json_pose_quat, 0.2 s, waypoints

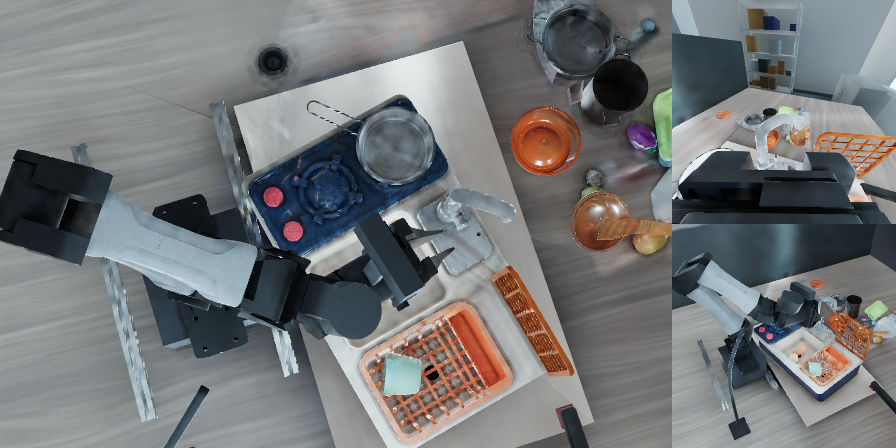R 286 -65 207, 94 22 -25, 24 -97 5, 21. Camera 126 -181 1525, 4 13 -99, 95 -30 0
{"arm": {"position": [0.286, -0.065, 0.207], "rotation": [0.054, -0.783, -0.113, -0.609], "gripper": 0.021}}

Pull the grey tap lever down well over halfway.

{"arm": {"position": [0.279, -0.059, 0.194], "rotation": [0.077, -0.790, -0.095, -0.601], "gripper": 0.022}}
